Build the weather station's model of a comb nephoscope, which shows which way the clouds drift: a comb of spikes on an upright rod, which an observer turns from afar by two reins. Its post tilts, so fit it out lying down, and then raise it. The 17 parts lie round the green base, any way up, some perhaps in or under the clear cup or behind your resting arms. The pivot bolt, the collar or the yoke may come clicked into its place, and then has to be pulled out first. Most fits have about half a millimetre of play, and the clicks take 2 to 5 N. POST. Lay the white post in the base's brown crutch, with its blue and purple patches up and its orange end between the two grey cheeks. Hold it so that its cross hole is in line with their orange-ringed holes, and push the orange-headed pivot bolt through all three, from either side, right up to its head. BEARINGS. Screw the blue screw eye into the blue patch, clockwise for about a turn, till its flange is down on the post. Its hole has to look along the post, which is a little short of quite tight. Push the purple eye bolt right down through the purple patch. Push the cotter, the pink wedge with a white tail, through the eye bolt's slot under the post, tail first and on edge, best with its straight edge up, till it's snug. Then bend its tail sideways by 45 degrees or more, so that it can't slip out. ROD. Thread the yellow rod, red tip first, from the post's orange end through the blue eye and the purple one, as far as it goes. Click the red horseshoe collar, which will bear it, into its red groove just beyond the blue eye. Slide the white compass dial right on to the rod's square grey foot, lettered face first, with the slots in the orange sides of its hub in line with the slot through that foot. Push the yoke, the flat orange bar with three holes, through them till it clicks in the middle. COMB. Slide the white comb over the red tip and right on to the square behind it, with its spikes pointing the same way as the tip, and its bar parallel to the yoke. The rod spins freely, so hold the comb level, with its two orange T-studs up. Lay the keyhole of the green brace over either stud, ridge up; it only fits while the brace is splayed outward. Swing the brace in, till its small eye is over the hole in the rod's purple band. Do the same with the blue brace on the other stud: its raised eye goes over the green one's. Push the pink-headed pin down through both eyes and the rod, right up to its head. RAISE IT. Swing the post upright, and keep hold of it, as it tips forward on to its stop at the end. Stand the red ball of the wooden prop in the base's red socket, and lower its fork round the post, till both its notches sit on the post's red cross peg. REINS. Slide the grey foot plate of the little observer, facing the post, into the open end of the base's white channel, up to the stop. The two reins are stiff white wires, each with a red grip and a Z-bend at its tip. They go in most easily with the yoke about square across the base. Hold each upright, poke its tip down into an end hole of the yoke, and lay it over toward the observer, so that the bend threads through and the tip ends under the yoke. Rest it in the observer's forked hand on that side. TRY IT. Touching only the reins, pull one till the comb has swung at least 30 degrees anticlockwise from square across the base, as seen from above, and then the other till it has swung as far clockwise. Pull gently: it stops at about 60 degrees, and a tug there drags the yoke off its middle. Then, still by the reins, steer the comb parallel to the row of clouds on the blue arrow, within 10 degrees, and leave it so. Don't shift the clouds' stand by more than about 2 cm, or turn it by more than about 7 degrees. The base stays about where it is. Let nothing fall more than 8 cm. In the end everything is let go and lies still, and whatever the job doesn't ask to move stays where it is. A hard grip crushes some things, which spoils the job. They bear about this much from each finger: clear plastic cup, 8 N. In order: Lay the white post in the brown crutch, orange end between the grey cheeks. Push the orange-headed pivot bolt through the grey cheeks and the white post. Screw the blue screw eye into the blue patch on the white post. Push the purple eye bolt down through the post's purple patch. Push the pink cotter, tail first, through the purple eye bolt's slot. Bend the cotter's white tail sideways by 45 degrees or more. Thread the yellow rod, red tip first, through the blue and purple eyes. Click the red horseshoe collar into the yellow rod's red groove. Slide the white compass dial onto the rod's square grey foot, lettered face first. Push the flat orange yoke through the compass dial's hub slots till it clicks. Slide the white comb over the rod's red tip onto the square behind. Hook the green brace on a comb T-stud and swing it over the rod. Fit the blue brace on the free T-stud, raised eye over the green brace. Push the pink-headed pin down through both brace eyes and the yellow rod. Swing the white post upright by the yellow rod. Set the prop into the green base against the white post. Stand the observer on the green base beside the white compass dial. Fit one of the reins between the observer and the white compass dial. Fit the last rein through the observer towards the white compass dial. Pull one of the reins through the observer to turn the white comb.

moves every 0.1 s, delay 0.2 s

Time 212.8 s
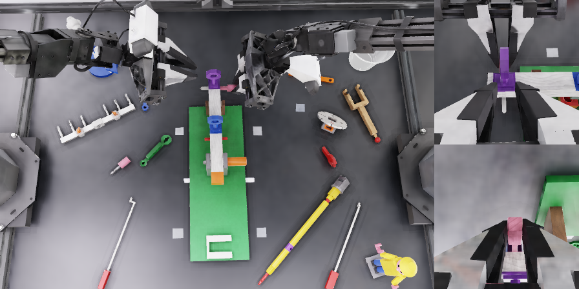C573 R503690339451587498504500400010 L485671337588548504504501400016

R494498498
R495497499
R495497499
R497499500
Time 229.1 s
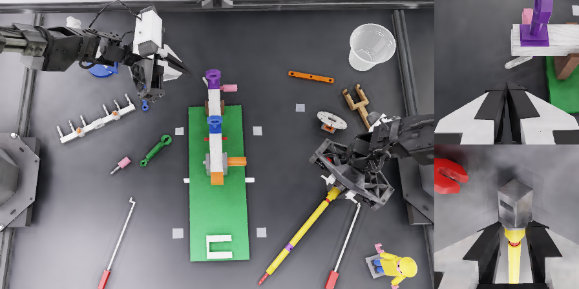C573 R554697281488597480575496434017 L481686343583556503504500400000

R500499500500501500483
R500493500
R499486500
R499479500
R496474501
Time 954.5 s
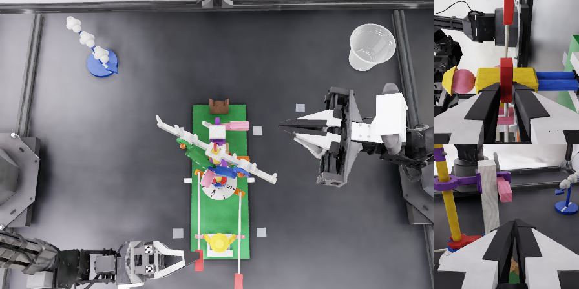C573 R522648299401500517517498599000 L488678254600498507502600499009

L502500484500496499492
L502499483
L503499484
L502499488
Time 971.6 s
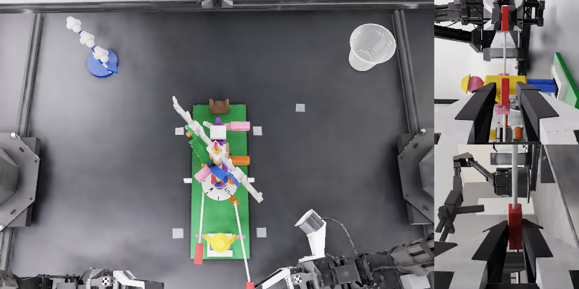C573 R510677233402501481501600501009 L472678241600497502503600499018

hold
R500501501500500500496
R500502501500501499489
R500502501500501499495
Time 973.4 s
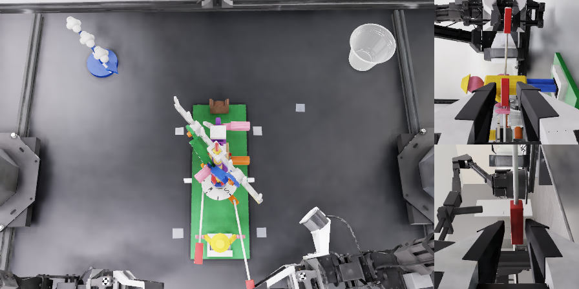C573 R513678234402502482501600502017 L472678241600497502503600499018

R515497500
R513497501
R513498500
R512498500
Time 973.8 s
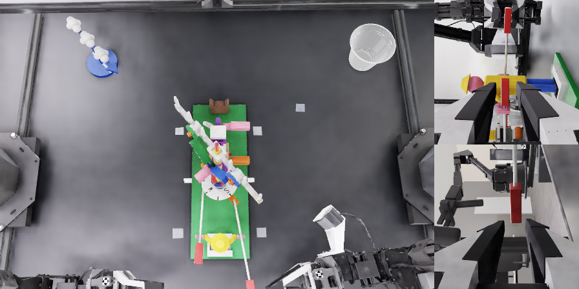C573 R519678235402502481501600502017 L472678241600497502503600499018

R511498499
R510498499
R510498499
R508498500
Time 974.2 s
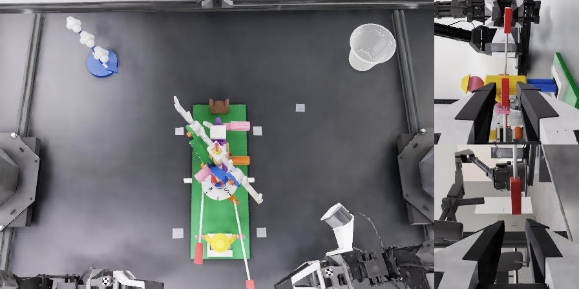C573 R523678236402501481501600502017 L472678241600497502503600499018

R505498499
R503498499
R502498499
R502499498
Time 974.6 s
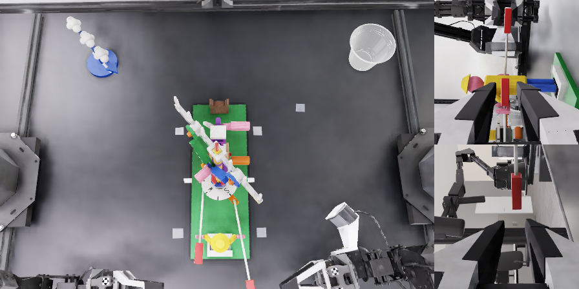C573 R525677236402501481501600502017 L472678241600497502503600499018

R502499498
hold
hold
hold
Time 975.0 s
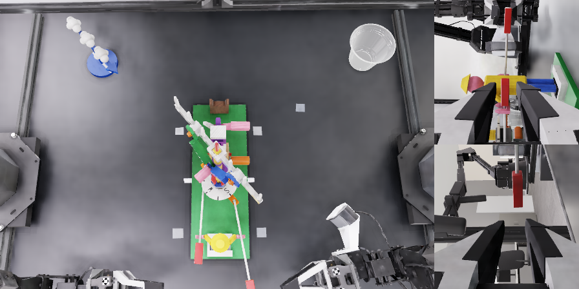C573 R525677236402501480501600501017 L472678241600497502503600499018

hold
hold
hold
hold
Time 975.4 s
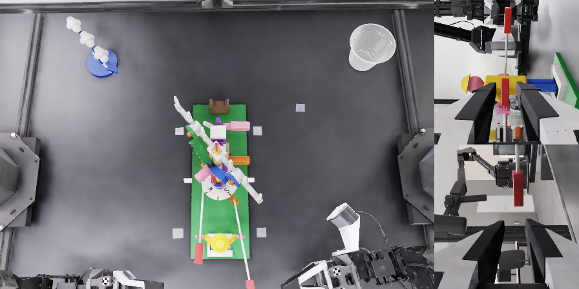C573 R525677235402501480501600501017 L472678241600497502503600499018

hold
hold
hold
hold
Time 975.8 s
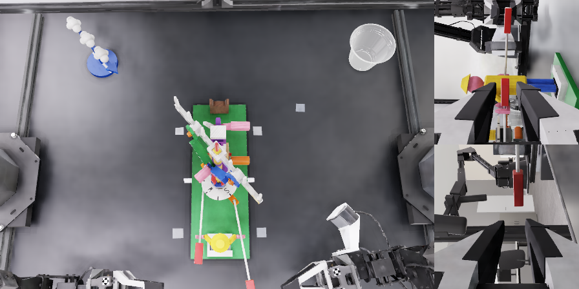C573 R526677235402501480501600501017 L472678241600497502503600499018

hold
hold
hold
hold
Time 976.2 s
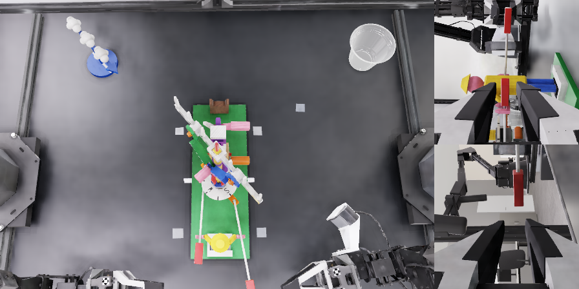C573 R526677235402501480501600501017 L472678241600497502503600499018

done
